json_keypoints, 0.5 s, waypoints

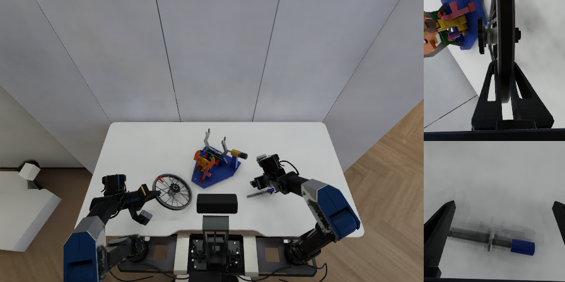R 279 -200 56, 46 15 -87, 36 -93 3, 96. L 183 238 104, 43 -66 -62, -32 53 -79, 12. Camera -139 4 951, 57 2 -82, 2 -100 -1
{"right": {"points": [223.9, -218.1, 160.6, 258.5, -145.7, 54.1, 300.0, -254.4, 57.3]}, "left": {"points": [130.8, 317.2, 178.2, 177.5, 246.5, 91.7, 187.6, 229.7, 116.9]}}

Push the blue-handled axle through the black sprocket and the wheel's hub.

{"right": {"points": [249.1, -246.5, 167.6, 239.8, -172.9, 56.5, 333.0, -243.6, 63.7]}, "left": {"points": [130.6, 317.2, 178.4, 179.3, 243.5, 96.6, 185.6, 232.9, 112.3]}}
